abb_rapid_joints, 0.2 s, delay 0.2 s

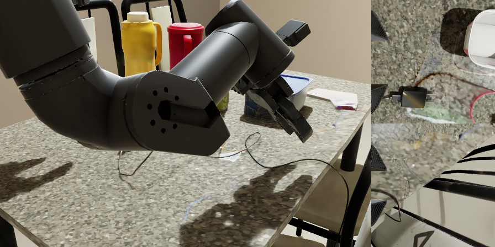R joints -17 -18 0 -97 -65 56 -62, 558 -340 72, 57 -30 -76, -46 -89 0, 40. L joints -82 45 -108 -141 152 -38 76, 320 73 134, 19 -6 -98, 46 -88 14, 59. Camera -141 -617 389, 71 59 -38, 64 -77 0
T_ROB_R: MoveAbsJ [-17.2,-17.8,0.3,-97.3,-64.9,56.2,-61.5], vmax, fine, tool0;
T_ROB_R: g_MoveTo 39.7;
T_ROB_L: MoveAbsJ [-82.4,44.8,-107.8,-140.9,151.9,-37.9,75.6], vmax, fine, tool0;
T_ROB_L: g_MoveTo 59.2;

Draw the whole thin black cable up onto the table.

T_ROB_R: MoveAbsJ [-17.2,-19.6,2.1,-97.2,-67.2,54.4,-62.6], vmax, fine, tool0;
T_ROB_L: MoveAbsJ [-85.4,48.9,-111.5,-146.9,150.1,-40.5,74.5], vmax, fine, tool0;
T_ROB_L: g_MoveTo 60.0;
